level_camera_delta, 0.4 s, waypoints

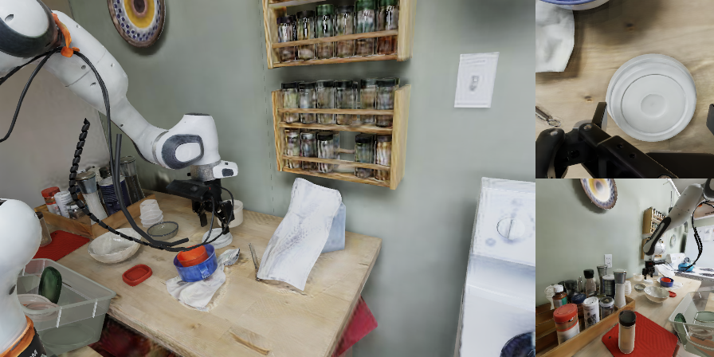R -200 484 848, -1 100 -2, -79 0 61, 88. Camera 522, -3 37 93, 100 9 0

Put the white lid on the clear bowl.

R502525502501499499500
